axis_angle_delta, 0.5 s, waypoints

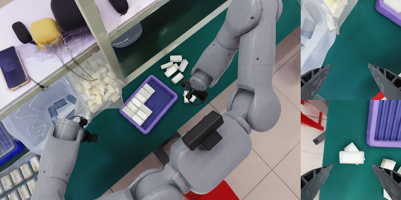R 189 -229 90, 0 0 -100, 98 20 0, 82. L 348 333 132, 0 0 -100, -77 -63 0, 81. Camera 120 124 1089, 18 -15 -97, -64 -77 0

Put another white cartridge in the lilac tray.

right position: -0.2 0.0 -4.5; rotation: 0.49 0.14 -0.86 0.2; gripper: 8.3
left position: 0.0 0.0 0.0; rotation: -0.52 -0.69 0.50 0.1; gripper: 8.2
